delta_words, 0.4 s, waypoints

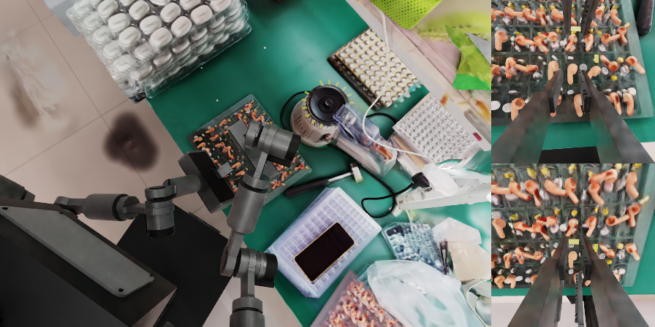R 23 842 189, 3 100 3, 55 1 -83, 13. L -31 852 160, 48 83 28, 56 -5 -83, 18. Base. Camera 903, 0 98 22, 100 0 0

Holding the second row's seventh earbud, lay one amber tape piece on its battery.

R left 3 down 4 near 1 ccw 1 close 3 L down 1 tipaway 0 close 1 B500500500
